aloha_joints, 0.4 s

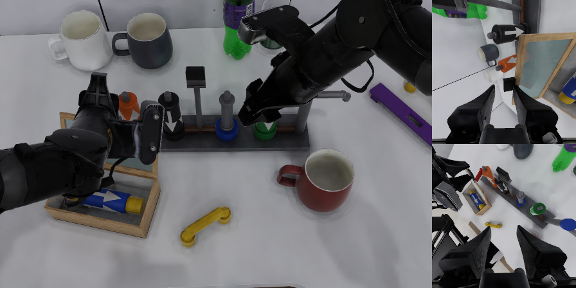R joints 28 100 -83 24 61 -22, 327 -59 221, 11 47 -88, 65 -70 -29, 49. L joints -40 91 -45 79 38 -6, 361 180 160, 76 14 -64, -65 15 -75, 35. Camera -23 -13 719, 50 3 -86, 2 -100 -2
[-0.695, 1.581, -0.789, 1.381, 0.665, -0.108, 0.35, 0.487, 1.738, -1.442, 0.423, 1.069, -0.381, 0.49]

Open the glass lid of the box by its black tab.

[-0.667, 1.614, -0.829, 1.413, 0.618, -0.137, 0.35, 0.487, 1.738, -1.442, 0.423, 1.069, -0.381, 0.50]
